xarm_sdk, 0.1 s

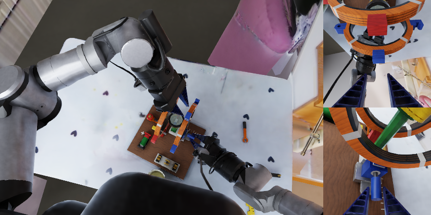R 372 -91 51, 48 76 -44, 83 -23 51, 23. L 385 -25 306, -13 -48 -87, 96 -27 1, 34. Camera 140 -12 915, 36 8 -93, 23 -97 0
right.set_servo_cartesian([371.6, -91.5, 51.1, 130.4, -47.7, 115.6])
right.set_gripper_position(189)
left.set_servo_cartesian([385.2, -25.3, 306.1, 179.5, 29.7, 74.3])
left.set_gripper_position(283)

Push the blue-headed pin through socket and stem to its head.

right.set_servo_cartesian([370.8, -92.5, 50.2, 130.5, -47.6, 115.5])
right.set_gripper_position(0)
left.set_servo_cartesian([385.2, -25.4, 306.5, 179.5, 29.8, 74.3])
left.set_gripper_position(289)
